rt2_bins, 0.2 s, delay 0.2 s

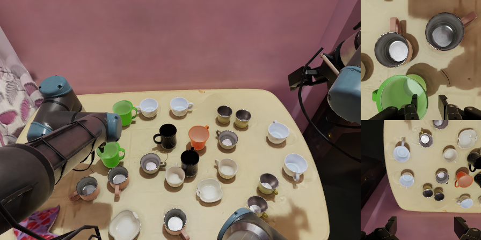R 375 -313 438, 48 0 -88, 1 100 0, 88. L 468 296 90, 0 -12 -99, 0 99 -12, 36. Camera -72 38 880, 63 -5 -77, -8 -100 0

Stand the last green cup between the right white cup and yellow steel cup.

0 128 128 128 128 128 128 0 128 128 125 128 128 128 255
